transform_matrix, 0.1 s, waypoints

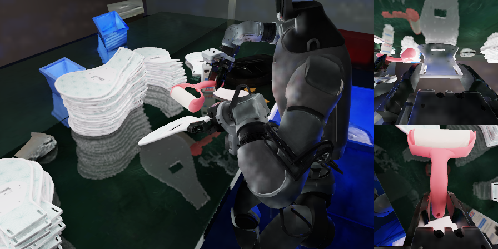R 206 -257 104, 33 35 -88, 71 -70 -2, 27. L 215 26 134, 68 -47 -56, 55 84 -3, 69. Camera 146 632 521, 14 -83 -54, -99 -17 0
right matrix: 0.619 0.714 0.327 0.206 0.619 -0.700 0.355 -0.257 0.482 -0.017 -0.876 0.104; gripper: 0.027
left matrix: -0.487 0.548 0.680 0.215 0.285 0.836 -0.469 0.026 -0.825 -0.035 -0.563 0.134; gripper: 0.069

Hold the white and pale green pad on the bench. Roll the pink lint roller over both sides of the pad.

right matrix: 0.618 0.715 0.326 0.215 0.622 -0.699 0.353 -0.239 0.480 -0.015 -0.877 0.100; gripper: 0.017
left matrix: -0.589 0.540 0.602 0.200 0.376 0.842 -0.388 0.045 -0.716 -0.002 -0.698 0.091; gripper: 0.028
